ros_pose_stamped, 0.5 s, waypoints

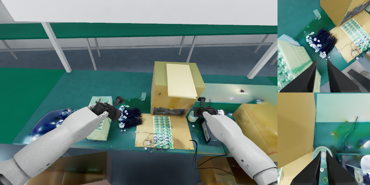R 699 -367 97, 64 -4 -77, -6 -100 0, 14. L 608 193 190, 46 -29 -84, -59 -81 -5, 29. Base. Camera 157 59 871, 69 0 -73, 1 -100 0
right_pose: {position: {x: 0.6988, y: -0.3671, z: 0.0971}, orientation: {x: 0.940, y: -0.025, z: 0.340, w: 0.011}}
right_gripper: {position: 0.0141}
left_pose: {position: {x: 0.6084, y: 0.1928, z: 0.1900}, orientation: {x: 0.910, y: -0.304, z: 0.275, w: 0.067}}
left_gripper: {position: 0.0286}
base: {forward: 0.0000, left: 0.0000, turn_left: 0.000}

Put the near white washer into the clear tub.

right_pose: {position: {x: 0.7012, y: -0.3662, z: 0.0988}, orientation: {x: 0.938, y: -0.027, z: 0.344, w: 0.009}}
right_gripper: {position: 0.0000}
left_pose: {position: {x: 0.6172, y: 0.1242, z: 0.1186}, orientation: {x: 0.866, y: -0.446, z: 0.203, w: 0.102}}
left_gripper: {position: 0.0239}
base: {forward: -0.0001, left: 0.0001, turn_left: 0.000}
